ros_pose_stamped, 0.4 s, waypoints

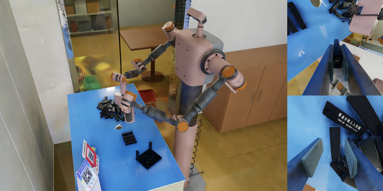R 492 -103 43, 0 0 -100, 77 -64 0, 33. L 494 110 201, -34 -64 -69, -15 -69 71, 10. Camera 825 1243 1141, -28 -78 -56, -94 34 0
right_pose: {position: {x: 0.4921, y: -0.1030, z: 0.0430}, orientation: {x: -0.905, y: -0.424, z: -0.002, w: 0.001}}
right_gripper: {position: 0.0330}
left_pose: {position: {x: 0.4939, y: 0.1099, z: 0.2008}, orientation: {x: 0.910, y: -0.137, z: -0.133, w: 0.369}}
left_gripper: {position: 0.0098}

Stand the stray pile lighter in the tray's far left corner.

right_gripper: {position: 0.0318}
left_pose: {position: {x: 0.4996, y: 0.1818, z: 0.1511}, orientation: {x: 0.941, y: -0.223, z: -0.065, w: 0.247}}
left_gripper: {position: 0.0000}
